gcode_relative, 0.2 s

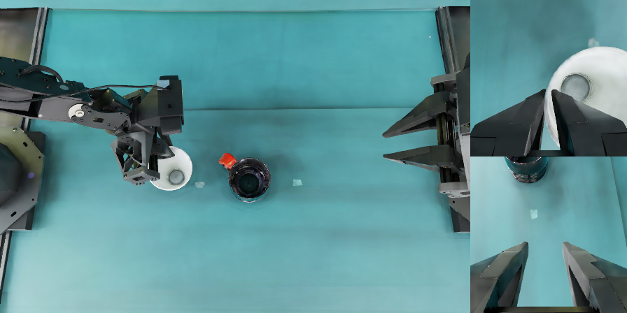R 17 -210 192, 5 72 -70, 100 -8 -1, 26. L 45 128 61, -7 -44 -89, -98 -13 14, 2. Camera -135 1 680, 27 2 -96, 1 -100 -2

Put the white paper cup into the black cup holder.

T1 G91 G1 X0.0 Y0.0 Z0.0 A0.0 B0.0 C0.0 S27.4
T2 G91 G1 X-0.5 Y0.7 Z16.3 A0.0 B0.0 C0.0 S0.7
